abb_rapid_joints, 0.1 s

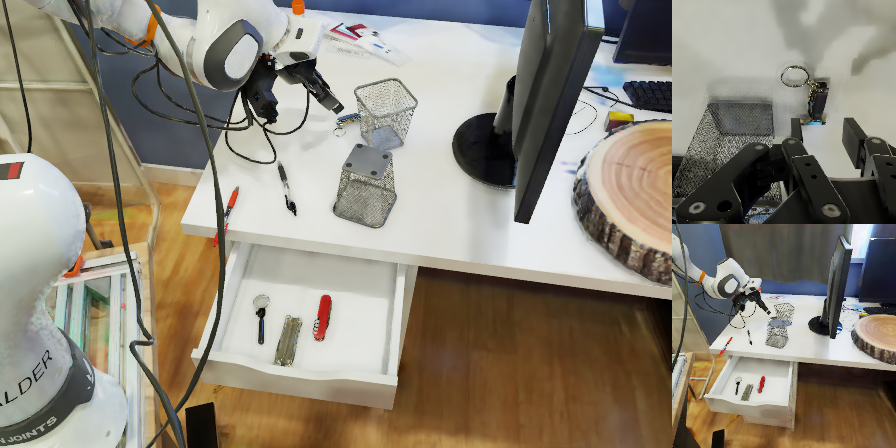R joints 101 65 -46 -104 47 169 26, 461 544 67, 55 9 -83, -18 98 -1, 36. Camera 251 -308 745, 16 62 -77, 97 -25 0
MoveAbsJ [100.6,65.1,-45.7,-103.9,47.2,169.2,26.4], vmax, fine, tool0;
g_MoveTo 35.8;

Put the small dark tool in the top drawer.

MoveAbsJ [98.1,65.6,-43.4,-101.7,47.4,168.5,25.2], vmax, fine, tool0;
g_MoveTo 36.2;
